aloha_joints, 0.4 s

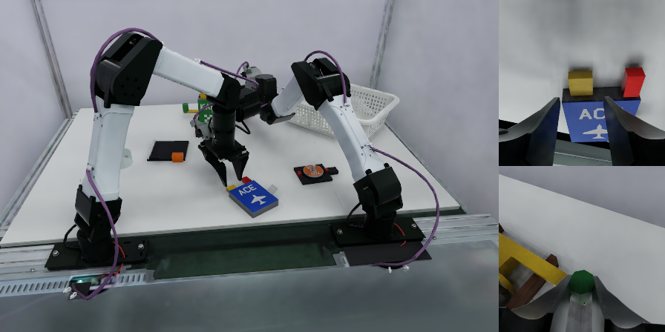R joints 22 143 94 42 0 0, 624 -54 54, 91 38 -14, 38 -92 0, 22. L joints -53 111 80 -57 -7 -83, 205 14 39, 9 5 -100, 50 -87 0, 45. Camera -575 52 607, 82 -9 -56, -11 -99 0
[-0.919, 1.943, 1.398, -0.995, -0.116, -1.442, 0.50, 0.391, 2.499, 1.634, 0.741, -0.007, -0.005, 0.23]

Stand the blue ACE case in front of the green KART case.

[-0.915, 1.968, 1.351, -0.923, -0.123, -1.447, 0.50, 0.391, 2.499, 1.634, 0.741, -0.007, -0.005, 0.00]
